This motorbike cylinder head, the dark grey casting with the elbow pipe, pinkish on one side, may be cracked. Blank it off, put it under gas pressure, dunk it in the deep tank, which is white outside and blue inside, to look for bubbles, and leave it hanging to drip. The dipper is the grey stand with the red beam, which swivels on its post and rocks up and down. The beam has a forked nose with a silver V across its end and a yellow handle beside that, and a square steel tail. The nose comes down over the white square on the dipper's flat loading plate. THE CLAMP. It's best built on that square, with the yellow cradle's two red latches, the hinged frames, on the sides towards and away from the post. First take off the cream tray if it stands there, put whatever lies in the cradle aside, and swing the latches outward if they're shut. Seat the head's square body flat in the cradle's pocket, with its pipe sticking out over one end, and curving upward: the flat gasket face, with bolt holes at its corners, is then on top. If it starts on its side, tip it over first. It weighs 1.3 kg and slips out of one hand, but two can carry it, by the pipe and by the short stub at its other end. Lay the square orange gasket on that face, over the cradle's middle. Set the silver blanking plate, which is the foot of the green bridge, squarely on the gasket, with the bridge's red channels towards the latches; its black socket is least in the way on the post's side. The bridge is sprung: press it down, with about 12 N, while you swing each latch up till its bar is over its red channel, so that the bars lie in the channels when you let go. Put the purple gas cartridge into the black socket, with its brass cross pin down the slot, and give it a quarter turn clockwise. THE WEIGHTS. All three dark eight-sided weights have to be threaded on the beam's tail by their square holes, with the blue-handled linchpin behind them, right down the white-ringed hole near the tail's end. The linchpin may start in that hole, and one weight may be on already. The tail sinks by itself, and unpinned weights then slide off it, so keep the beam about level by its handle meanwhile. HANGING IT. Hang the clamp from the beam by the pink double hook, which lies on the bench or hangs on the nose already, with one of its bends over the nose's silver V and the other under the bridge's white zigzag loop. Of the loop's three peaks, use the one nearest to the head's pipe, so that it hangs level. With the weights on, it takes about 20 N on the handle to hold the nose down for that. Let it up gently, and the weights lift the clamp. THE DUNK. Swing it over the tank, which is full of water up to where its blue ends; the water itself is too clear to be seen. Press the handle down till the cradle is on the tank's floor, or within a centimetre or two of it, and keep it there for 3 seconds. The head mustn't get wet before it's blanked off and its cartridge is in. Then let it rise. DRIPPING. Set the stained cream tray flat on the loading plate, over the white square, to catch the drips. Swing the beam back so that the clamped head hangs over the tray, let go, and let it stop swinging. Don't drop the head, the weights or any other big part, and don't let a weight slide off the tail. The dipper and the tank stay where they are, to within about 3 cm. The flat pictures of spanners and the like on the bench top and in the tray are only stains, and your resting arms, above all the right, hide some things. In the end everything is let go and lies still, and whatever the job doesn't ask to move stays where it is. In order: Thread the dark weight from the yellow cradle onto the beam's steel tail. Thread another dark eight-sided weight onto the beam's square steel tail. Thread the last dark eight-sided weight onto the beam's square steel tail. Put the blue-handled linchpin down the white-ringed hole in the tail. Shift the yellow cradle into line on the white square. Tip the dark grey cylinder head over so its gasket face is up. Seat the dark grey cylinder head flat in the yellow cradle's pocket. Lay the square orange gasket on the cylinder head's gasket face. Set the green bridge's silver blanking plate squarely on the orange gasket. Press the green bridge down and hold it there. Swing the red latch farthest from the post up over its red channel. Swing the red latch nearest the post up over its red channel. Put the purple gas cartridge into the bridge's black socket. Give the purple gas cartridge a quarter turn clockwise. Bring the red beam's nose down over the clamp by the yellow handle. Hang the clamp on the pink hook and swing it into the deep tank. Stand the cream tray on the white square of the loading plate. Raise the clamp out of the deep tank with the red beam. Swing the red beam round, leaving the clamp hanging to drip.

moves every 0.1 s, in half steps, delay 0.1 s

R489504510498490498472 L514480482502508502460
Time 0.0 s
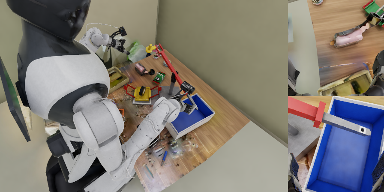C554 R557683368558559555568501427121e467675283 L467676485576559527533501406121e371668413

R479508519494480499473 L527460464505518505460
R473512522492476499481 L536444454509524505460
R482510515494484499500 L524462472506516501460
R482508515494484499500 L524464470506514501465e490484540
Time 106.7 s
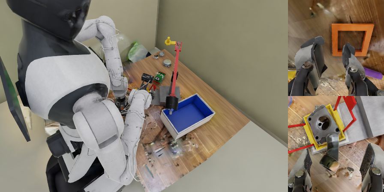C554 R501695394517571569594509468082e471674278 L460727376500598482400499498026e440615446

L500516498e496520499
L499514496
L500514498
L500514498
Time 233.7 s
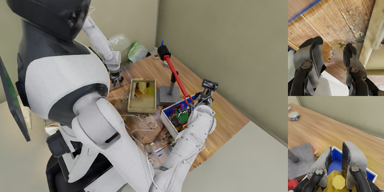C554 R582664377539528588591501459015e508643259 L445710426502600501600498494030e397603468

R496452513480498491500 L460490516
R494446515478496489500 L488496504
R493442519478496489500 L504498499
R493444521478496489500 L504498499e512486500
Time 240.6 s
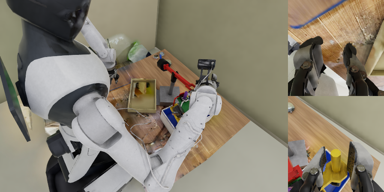C554 R577640377540535585591475468022e506654270 L440709427501600501600499494030e393598468

R503500504502500500487
R502498502502500500493
R504498499500502500495
R504498499500502500495
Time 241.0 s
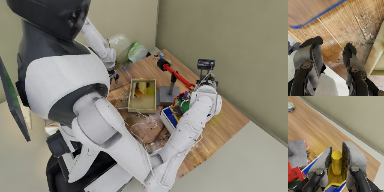C554 R577640378540535585591475468015e507654271 L440709427501600501600499494030e393598468

R502498500500502500495
R502498500500500500505
hold
R500498498500500500508
R497498496
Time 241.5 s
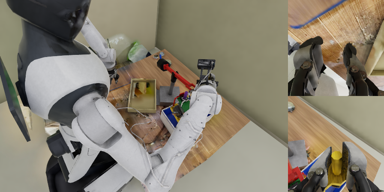C554 R577640378540535585591475468015e507654271 L440709427501600501600499494030e393598468

R493498493501498504500
R486498490499496506500
R482498486497494507500
R477498483497492507500
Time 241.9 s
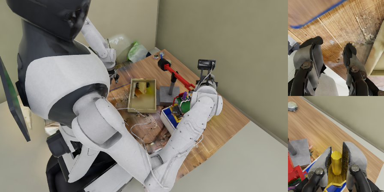C554 R575640377536537585593479470015e506653269 L440709427501600501600499494030e393598468

R471500482497492508500
R467500480497492510500
R463500481498490512500
R461500483500488512500
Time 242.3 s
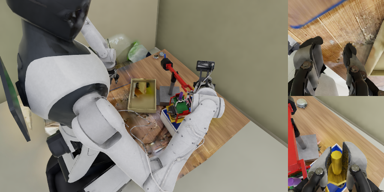C554 R570640374529541587596485475015e506652266 L440709427501600501600499494030e393598468

R462500485500488512500
R460502486500490512500
R458502486500490512500
R456502488500488514500
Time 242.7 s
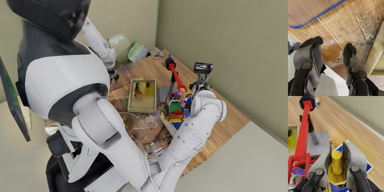C554 R562640371519543588598494481016e504651263 L440709427501600501600499494030e393598468

R456502490500488514500
R456502492502488512500
R455502494502488512500
R453502497502488514500
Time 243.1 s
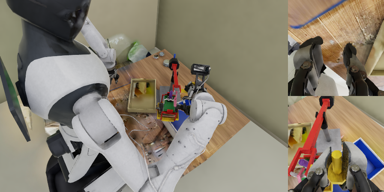C554 R553640368508543590599505489016e502650260 L440709427501600501600499494030e393598468

R449502499504488514500
R450502501504488514500
R448502503504486514500
R448502503506486513500
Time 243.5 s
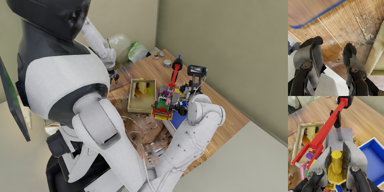C554 R545640368498541591599514496016e500650258 L440709427501600501600499494030e393598468

R448502505506488513500
R450502505506488513500
R450500505506488513500
R450500505508488513500
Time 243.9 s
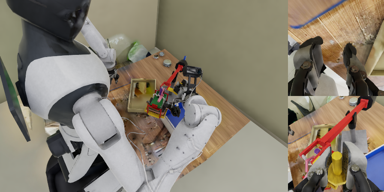C554 R536639369488536592597523504016e498652257 L440709427501600501600499494030e393598468

R451500507508488511505
R453500509508488511500e487504494
R453500511510488511500e487504496
R451500513510488511500
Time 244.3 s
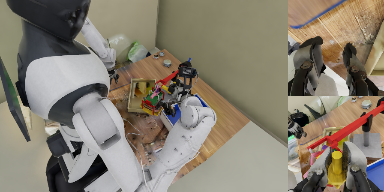C554 R529639370479530593595530512016e495654257 L440709427501600501600499494030e393598468

R452500515510490511500
R450500517510490511500
R452500517510490511500
R452500519509490509500
